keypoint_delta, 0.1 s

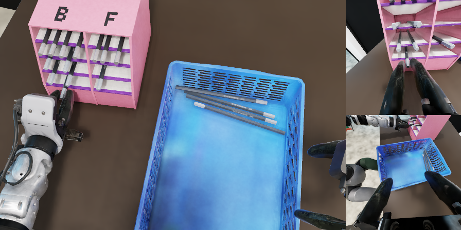R 180 541 177, -64 69 34, 31 -17 93, 71. L -196 669 376, 13 24 96, 99 -1 -14, 10. Camera 730, 0 89 45, 100 0 0

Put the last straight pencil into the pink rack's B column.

R500500500498500496501499504 L501500502512498500487498503
